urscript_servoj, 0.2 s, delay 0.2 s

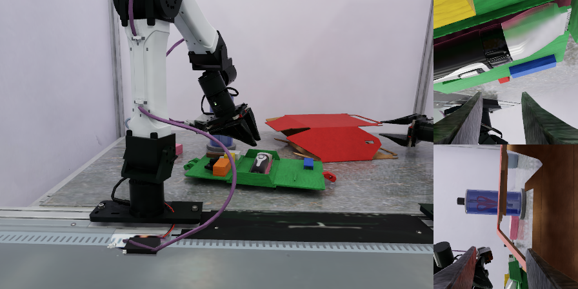R joints -25 138 62 75 -71 89, 463 -329 81, 69 73 0, 1 0 -100, 36. L joints -22 92 59 -45 23 -87, 253 98 92, 3 -43 -90, 89 -40 22, 28. Camera -551 157 300, 96 4 -26, 4 -100 0
servoj([-0.4406, 2.4117, 1.0905, 1.3144, -1.2415, 1.5506]) # right
rq_move(149) # right
servoj([-0.3819, 1.6076, 1.0317, -0.7799, 0.3977, -1.5260]) # left
rq_move(173) # left

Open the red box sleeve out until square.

servoj([-0.3609, 2.4380, 1.1666, 1.2663, -1.1681, 1.5497]) # right
servoj([-0.5325, 1.6527, 1.0389, -0.4716, 0.4162, -1.5633]) # left
